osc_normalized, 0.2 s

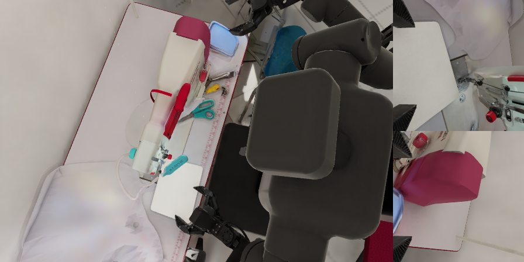R 266 -435 212, 75 31 -58, 37 -93 -2, 108. L 220 183 58, 73 -22 -64, -28 -96 0, 108. Camera 192 116 1019, 6 -19 -98, -96 -30 0

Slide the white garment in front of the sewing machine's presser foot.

[0.000, 0.000, 0.000, 0.000, 0.000, 0.000, -1.00, 0.009, -0.003, -0.006, 0.000, 0.000, 0.000, -1.00]
